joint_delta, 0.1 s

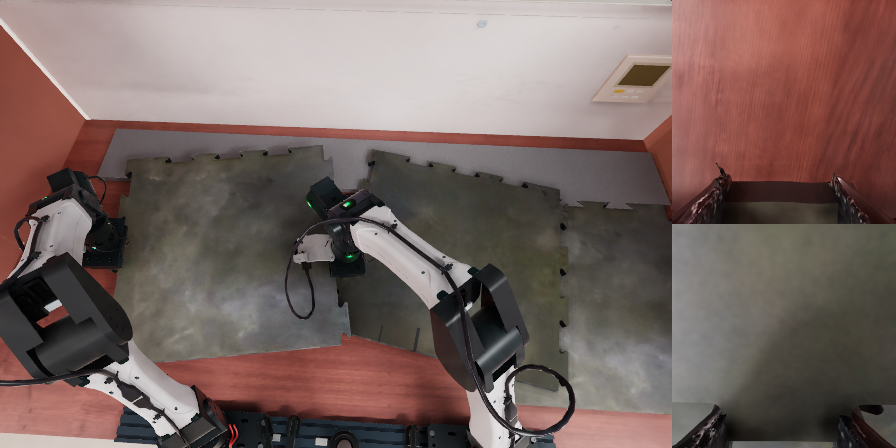R joints 39 122 98 -62 -2 -59, 329 24 76, 4 8 -100, 99 14 5, 44. L joints 35 114 86 -53 -14 -63, 317 519 82, 0 29 -96, 99 15 5, 44. Camera 43 17 832, 45 3 -89, 6 -100 -1

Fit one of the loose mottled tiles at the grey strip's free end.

R571541540497512596456 L563566570497538591456
